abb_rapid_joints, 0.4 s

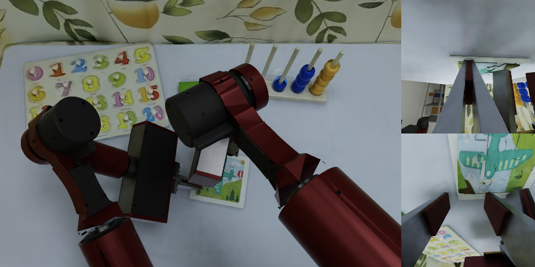R joints 2 134 57 22 -137 -67 -45, 520 79 30, 4 15 -99, -97 26 0, 47. L joints -129 -137 61 -96 9 126 -80, 455 98 21, -9 -71 -70, 99 -14 1, 0. Camera 327 106 655, 35 -4 -94, -4 -100 3
T_ROB_R: MoveAbsJ [2.3,134.3,56.9,21.9,-137.0,-67.4,-45.4], vmax, fine, tool0;
T_ROB_R: g_MoveTo 47.4;
T_ROB_L: MoveAbsJ [-128.7,-136.8,61.2,-96.2,9.4,126.3,-80.3], vmax, fine, tool0;
T_ROB_L: g_MoveTo 0.0;

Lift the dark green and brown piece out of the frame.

T_ROB_R: MoveAbsJ [0.6,134.4,55.1,18.3,-139.4,-71.2,-40.8], vmax, fine, tool0;
